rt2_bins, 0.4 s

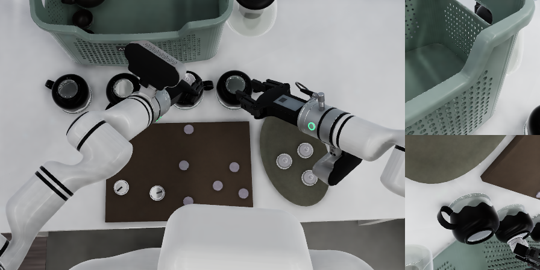R 371 -78 132, 54 62 -57, -58 76 28, 34. L 418 37 84, 54 -39 -74, -59 -81 0, 29. Camera 71 21 1014, 24 -1 -97, -4 -100 0

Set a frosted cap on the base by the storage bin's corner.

0 128 128 128 128 128 128 106 126 129 126 118 115 128 156
